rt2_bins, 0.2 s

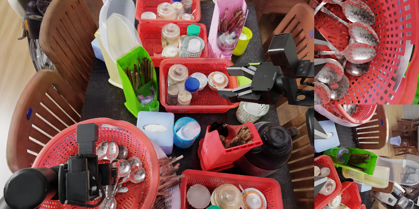R 415 -232 376, 61 58 -54, 73 -68 8, 60. L 345 123 155, 24 -19 -95, -24 -96 14, 23. Camera 142 35 880, 46 -14 -88, -30 -95 0

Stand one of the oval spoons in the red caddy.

0 124 151 140 126 121 160 115 128 128 127 129 129 128 255
